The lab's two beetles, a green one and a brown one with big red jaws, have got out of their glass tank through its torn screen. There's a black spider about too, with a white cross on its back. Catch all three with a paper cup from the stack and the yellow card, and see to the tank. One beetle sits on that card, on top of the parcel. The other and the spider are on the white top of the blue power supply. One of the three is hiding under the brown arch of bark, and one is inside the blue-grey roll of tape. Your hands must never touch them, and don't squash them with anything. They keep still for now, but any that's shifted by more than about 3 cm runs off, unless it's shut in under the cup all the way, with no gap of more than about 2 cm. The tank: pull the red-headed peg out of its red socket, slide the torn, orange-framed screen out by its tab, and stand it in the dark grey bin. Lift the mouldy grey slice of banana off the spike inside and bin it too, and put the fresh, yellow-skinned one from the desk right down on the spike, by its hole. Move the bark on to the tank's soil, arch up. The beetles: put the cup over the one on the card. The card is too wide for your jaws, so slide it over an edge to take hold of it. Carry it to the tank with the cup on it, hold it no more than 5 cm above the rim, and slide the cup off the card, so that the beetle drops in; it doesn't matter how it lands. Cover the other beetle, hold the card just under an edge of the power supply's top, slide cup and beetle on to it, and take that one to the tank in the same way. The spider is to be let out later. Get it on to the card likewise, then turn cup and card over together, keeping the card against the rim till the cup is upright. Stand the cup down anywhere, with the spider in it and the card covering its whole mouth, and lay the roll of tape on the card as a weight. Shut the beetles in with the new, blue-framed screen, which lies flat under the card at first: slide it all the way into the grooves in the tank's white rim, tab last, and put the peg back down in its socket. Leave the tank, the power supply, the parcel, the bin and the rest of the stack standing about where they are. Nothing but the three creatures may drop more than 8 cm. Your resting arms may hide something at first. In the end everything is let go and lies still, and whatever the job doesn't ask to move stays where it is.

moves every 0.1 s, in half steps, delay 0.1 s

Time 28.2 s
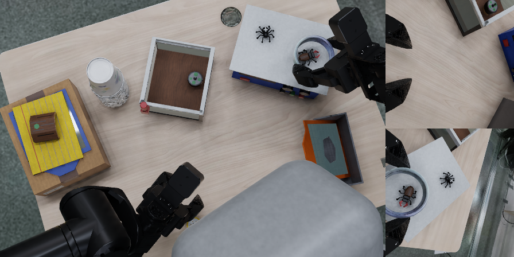C581 R557773334465582546579499561079e639666274 L497797266531588535575500433052e413695214

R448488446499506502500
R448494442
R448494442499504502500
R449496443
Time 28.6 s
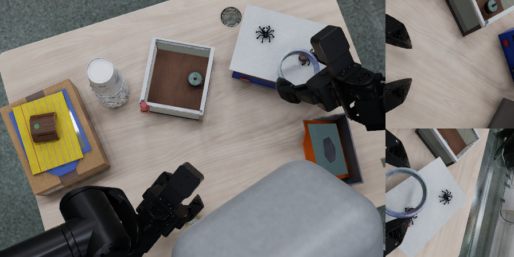C581 R549772324467582547581499558079e638667275 L497797266531588535575500433052e413695214

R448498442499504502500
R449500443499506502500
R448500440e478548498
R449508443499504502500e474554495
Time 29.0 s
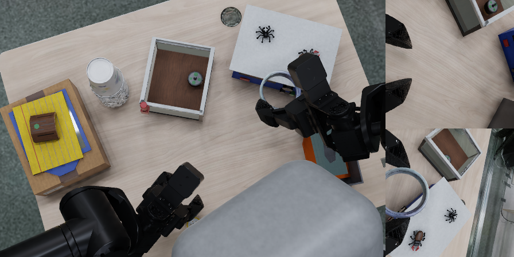C581 R540772313469582548583499555079e634674276 L497797266531588535575500433052e413695214

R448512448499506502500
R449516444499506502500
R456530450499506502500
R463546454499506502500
